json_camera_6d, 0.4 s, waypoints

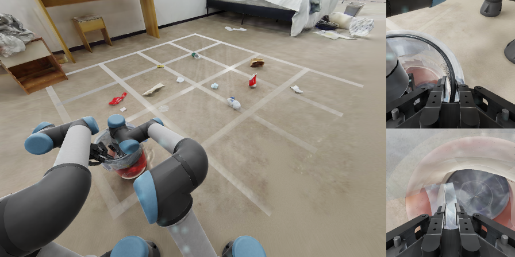R -427 152 961, -24 65 72, 97 24 11, 14. L -418 155 802, 73 52 45, -14 76 -64, 14. Camera 924, -3 -69 -72
{"right": {"position": [-0.427, 0.152, 0.961], "rotation": [0.100, -0.719, 0.688, 0.966, 0.237, 0.107], "gripper": 0.014}, "left": {"position": [-0.418, 0.155, 0.802], "rotation": [0.674, -0.399, -0.622, -0.140, 0.757, -0.638], "gripper": 0.014}}

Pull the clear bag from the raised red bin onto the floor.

{"right": {"position": [-0.418, 0.093, 0.899], "rotation": [0.100, -0.721, 0.686, 0.949, 0.276, 0.152], "gripper": 0.000}, "left": {"position": [-0.403, 0.109, 0.748], "rotation": [0.722, -0.348, -0.598, -0.152, 0.764, -0.627], "gripper": 0.000}}
